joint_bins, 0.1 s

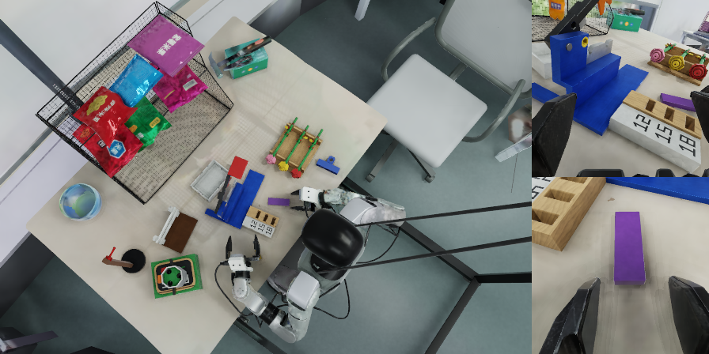R joints 29 -31 6 -48 15 33 17, 185 -110 26, 70 46 -55, 55 -84 0, 47. L joints 9 32 10 -21 -38 14 -50, 241 112 99, 61 -79 -7, -77 -60 22, 82. Camera 93 189 1331, 17 -23 -96, -80 -60 0

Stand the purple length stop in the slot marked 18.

128 128 128 128 128 128 128 143 128 128 128 128 128 128 128 255
